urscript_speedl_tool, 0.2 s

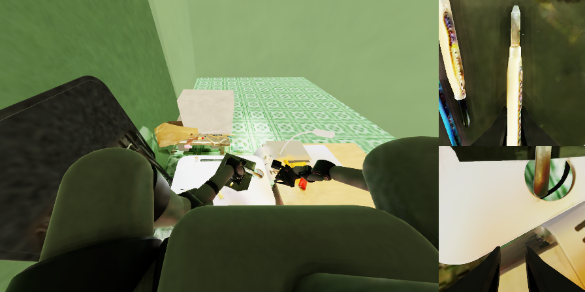R 320 624 337, -38 90 20, 47 0 89, 23. L 99 710 386, 15 97 21, 80 0 -60, 11. Base. Camera 726, 0 72 69, 100 0 0

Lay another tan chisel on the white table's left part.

speedl(in_tool([0.000, 0.000, 0.000, 0.00, 0.00, 0.00]), a=5) # right
rq_move(187) # right
speedl(in_tool([0.026, -0.005, -0.055, 0.01, 0.00, 0.00]), a=5) # left
rq_move(255) # left
set_base([0.000, 0.000, 0.00])
